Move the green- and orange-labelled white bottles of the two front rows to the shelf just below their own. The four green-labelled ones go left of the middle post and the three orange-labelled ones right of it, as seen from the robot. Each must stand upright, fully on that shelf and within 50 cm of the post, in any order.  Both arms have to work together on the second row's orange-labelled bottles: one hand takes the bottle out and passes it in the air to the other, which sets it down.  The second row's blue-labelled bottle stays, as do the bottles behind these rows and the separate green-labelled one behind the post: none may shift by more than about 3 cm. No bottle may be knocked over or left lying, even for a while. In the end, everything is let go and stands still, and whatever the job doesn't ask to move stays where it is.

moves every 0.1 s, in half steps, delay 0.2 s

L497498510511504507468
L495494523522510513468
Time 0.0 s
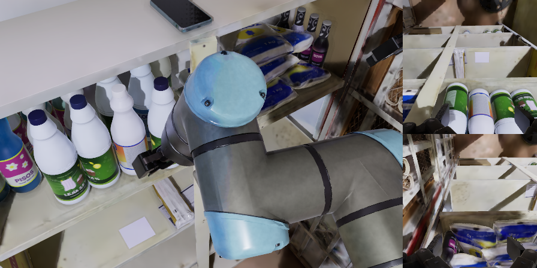C548 R603625424475588541415500448087 L483625348474587541415500447087

L494492531531514518470
L492492531533514518488
L494492531533514518500
L492492529532514516500
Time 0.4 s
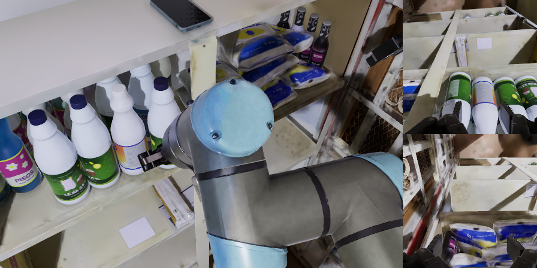C548 R603625424475588541415500448087 L482624353470577556412500453055

L494490529532516514500
L492490529532516514500
L492492531532516514500
L492492531532516514500
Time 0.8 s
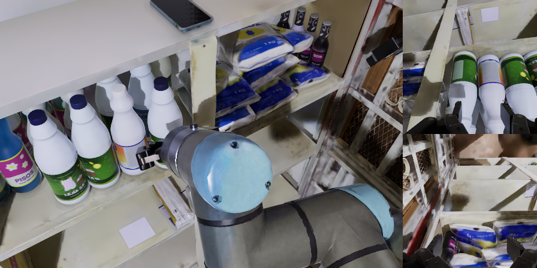C548 R603625424475588541415500448087 L481622358469563572408500460055

L492492529530516510500
L494492527527516508500
L494494519519512506500
L494496517519512506500
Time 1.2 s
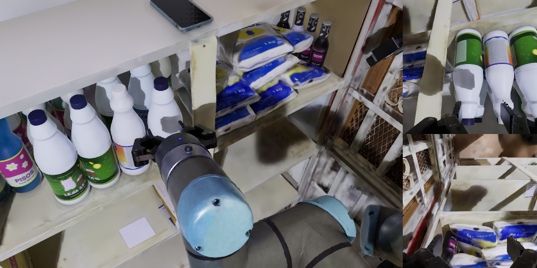C548 R603625424475588541415500448087 L480620363473545585405500470055

L494494515519512506500
L492496517521512505500
L497496510512508502500
L497498510510508503500
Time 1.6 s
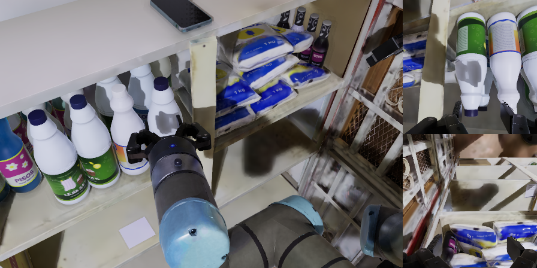C548 R603625424475588541415500448087 L479619367480531593402500479055

L497496510510508503500
L494494515514510502500
L496496513512508502500
L495496511510508501500
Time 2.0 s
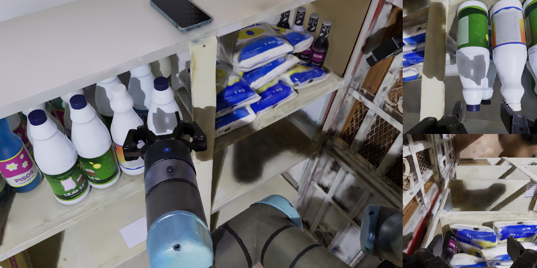C548 R603625424475588541415500448087 L478618369484523596401500484055

L497494508510506503500
L495494507508508501500
L497494506508506501500
L495496507506506501500
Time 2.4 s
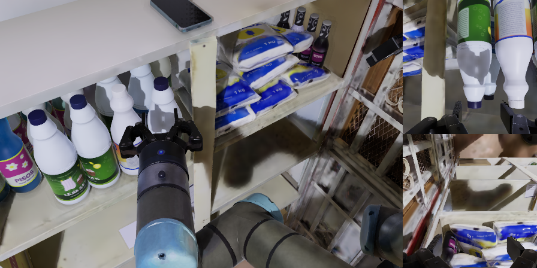C548 R603625424475588541415500448087 L477617371488517598401500488055

L499496506506504501500
L497496506506506501500
L499496506506506499500
L497496506506504499500
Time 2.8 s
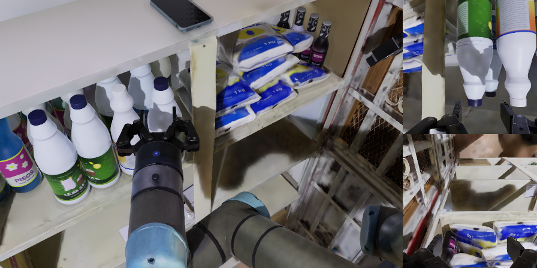C548 R603625424475588541415500448087 L477617372492513599400500492055

L499496504506504501500
L497494505
L497496505504504501500
L497496505504504499500
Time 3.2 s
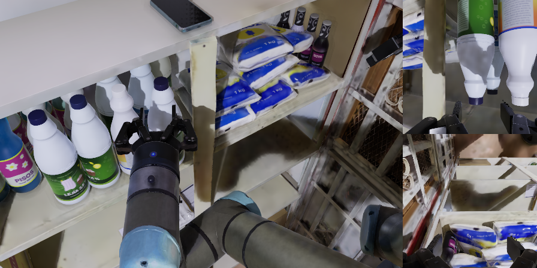C548 R603625424475588541415500448087 L477617373494510599400500494055

L499496504504504499500
L499494504504504499500
L499494504504504501500
L497496505506506501500
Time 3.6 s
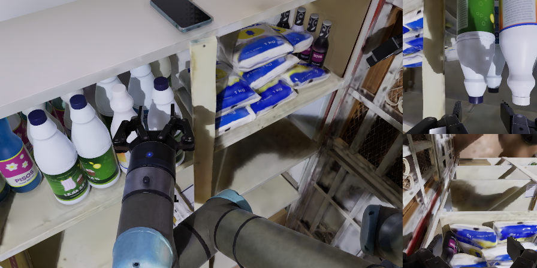C548 R603625424475588541415500448087 L476616374497508600400500497055

L498498502
hold
hold
hold
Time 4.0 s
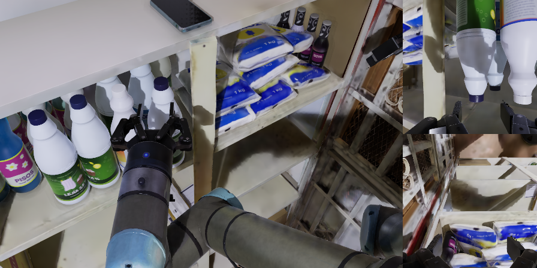C548 R603625424475588541415500448087 L476616374499505600400500499055

L500498512
L501496524
L503496534
L503498534
L503500534
L503498534
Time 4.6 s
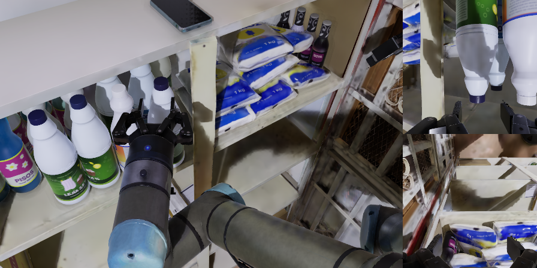C548 R603625424475588541415500448087 L476615378499505600400500499055

L505498534
L504498532
L502498530
L500498528
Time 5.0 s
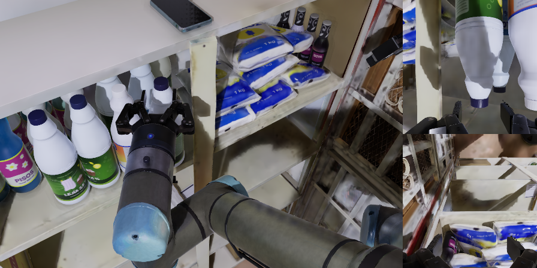C548 R603625424475588541415500448087 L477615384499505600400500499055

L498498529
L500500526
L499500524
L501500520
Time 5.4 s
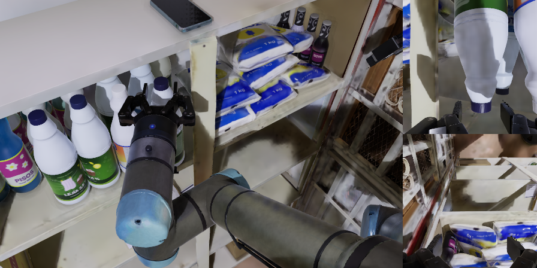C548 R603625424475588541415500448087 L477615389499505600400500499055

L500500518
L500500516
L500500516
L500498514
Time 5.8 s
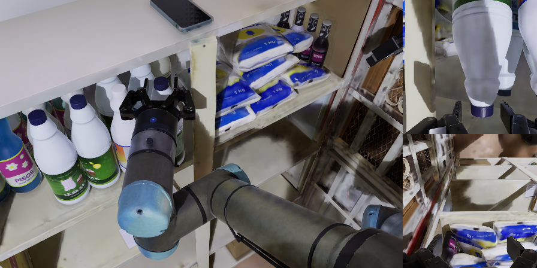C548 R603625424475588541415500448087 L477615393499505600400500499055

L500498514
L500500512
L500500512
L499500506500500500460
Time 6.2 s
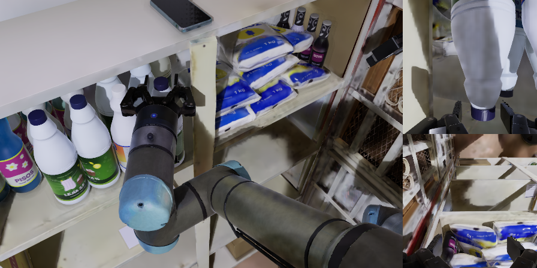C548 R603625424475588541415500448087 L477615395499505600400500499055

L499500504500500500460
L498502500500500500460
L500500500500500500463
L500500500500500500468
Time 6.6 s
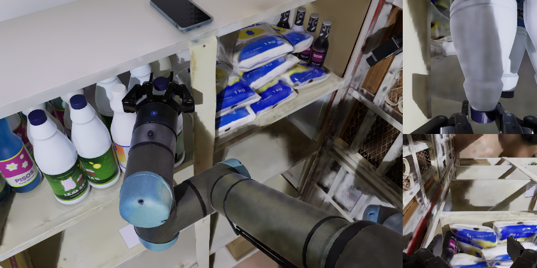C548 R603625424475588541415500448087 L477615396499505600400500499032

L500500502500500498468
L500500500500500498468
hold
hold
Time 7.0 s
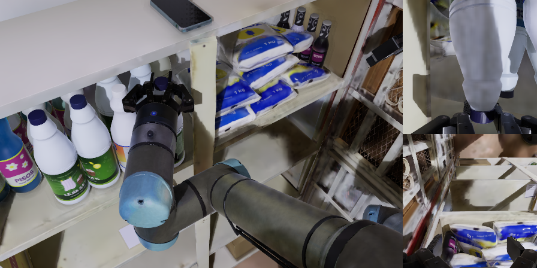C548 R603625424475588541415500448087 L477615396499505600400500499032

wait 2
L500488500
L500476500
L500472500
L500480498
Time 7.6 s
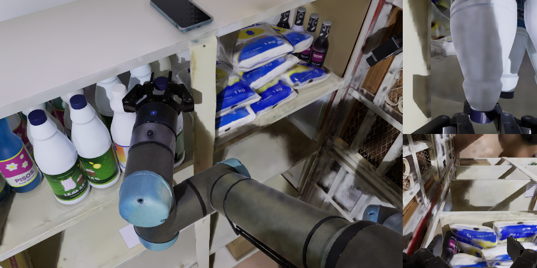C548 R603625424475588541415500448087 L477614396499506600400501499032

L500490500
L500494500
L500494500
L500494498
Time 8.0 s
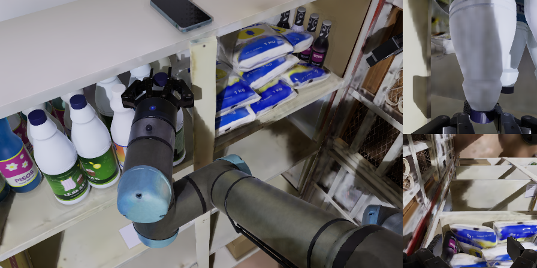C548 R603625424475588541415500448087 L477612396499506600400501499032

L500494498
L500494500
L500496500
hold
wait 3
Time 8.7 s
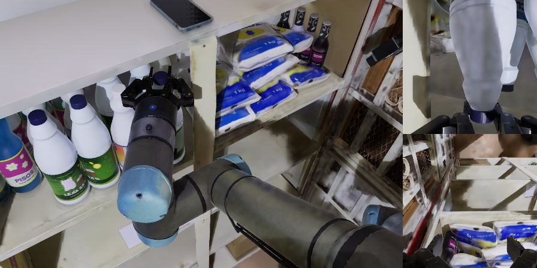C548 R603625424475588541415500448087 L477612396499505600400501499032

hold
L502500488500498500490
L505500477
L508502467498496500490
L508502467
L508502467498496500490
L506502469
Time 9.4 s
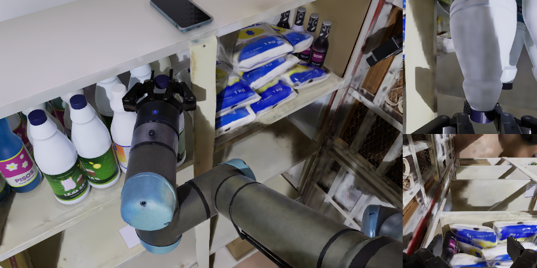C548 R603625424475588541415500448087 L478611392498505600400500498032

L506504469500496500490
L506504469
L508504469500494500490
L506504467500494500490
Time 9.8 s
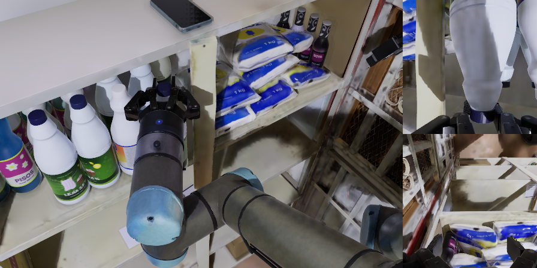C548 R603625424475588541415500448087 L479611386495505600400500495032

L506506467500492500490
L506506469500492500490
L506508469500490500490
L504512471498490500490
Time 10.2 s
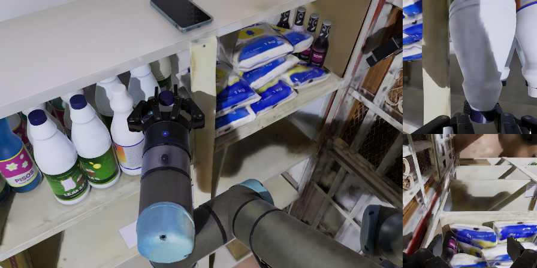C548 R603625424475588541415500448087 L481612380491505599400500491032

L498520472498492500490
L497524476498492500490
L495526476500492500490
L493526481500492500490
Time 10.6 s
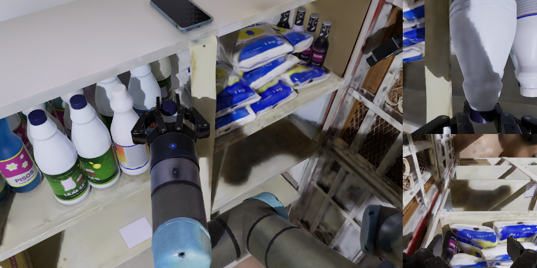C548 R603625424475588541415500448087 L481614375486505599401500486032

L490528485
L490530487500494500490
L488534489
L489534491500494500490
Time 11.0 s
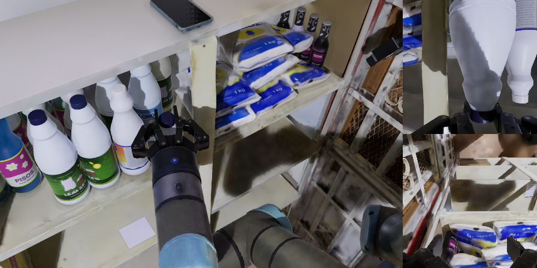C548 R603625424475588541415500448087 L480619372482505598402500482032

L485534494
L487534494498494498490
L487534494
L489534493500494500490
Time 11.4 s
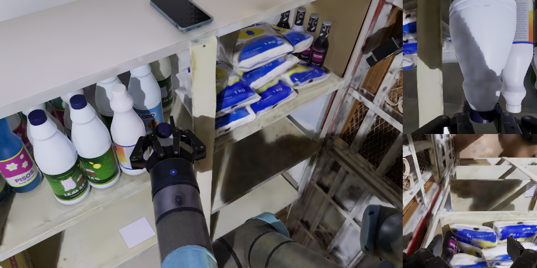C548 R603625424475588541415500448087 L477624370479505598402500479032

L487532494
L487534494500496500490
L487532494498496498490
L489534493498494498490
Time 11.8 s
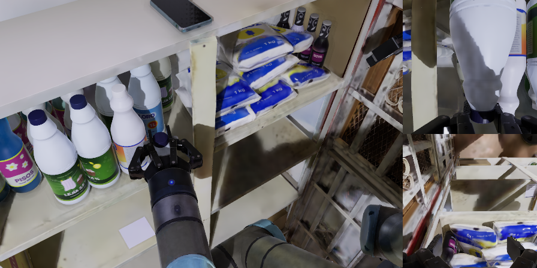C548 R603625424475588541415500448087 L475630369476505597403500476032

L487534494
L487534494500496500490
L487534494500496500490
L487534494
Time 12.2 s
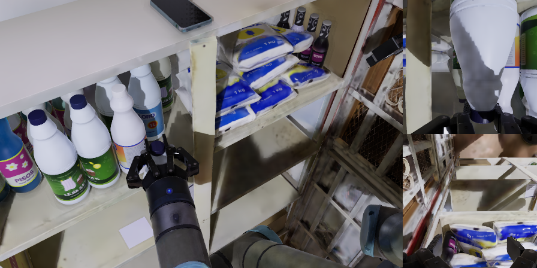C548 R603625424475588541415500448087 L474634368474505596404500474032

L487534492500494500490
L487534494
L489534493498494500490
L487534494
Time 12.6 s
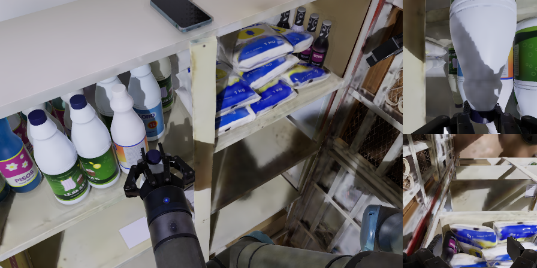C548 R603625424475588541415500448087 L471640367471505596404500471032

L489532491498494500490
L487534492
L487534494500494500490
L487534494
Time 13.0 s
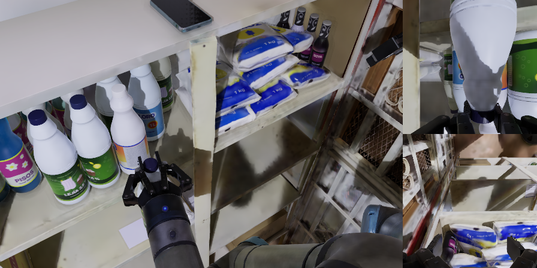C548 R603625424475588541415500448087 L469646365468505595405499468032

L489534493500496498490
L489534493500496498490
L487534494
L487534492498494500490
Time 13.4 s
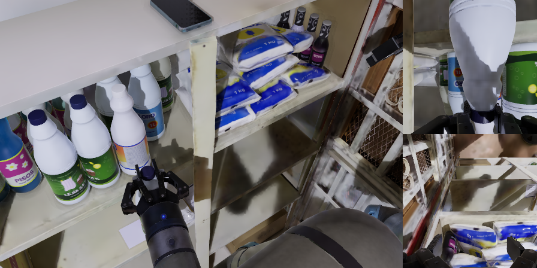C548 R603625424475588541415500448087 L467651364466505594406500466032

L487534492
L489532493500494500490
L487534494
L487532494500496500490
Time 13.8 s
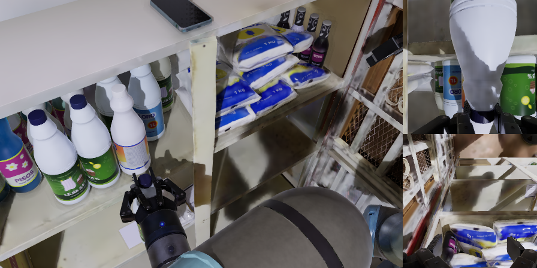C548 R603625424475588541415500448087 L465657363463505593407500463032

L487534492498496500490
L489530493498494500490
L487534494
L487534494500496500490
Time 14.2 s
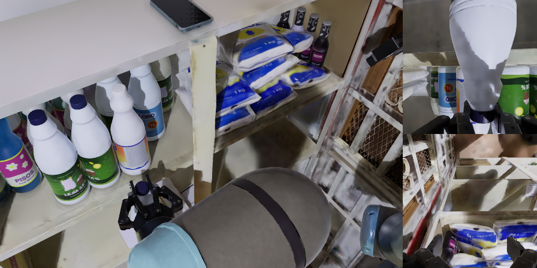C548 R603625424475588541415500448087 L462662362460505592408500460032

L487534494500496500490
L489532493
L487532492500494498490
L487534492
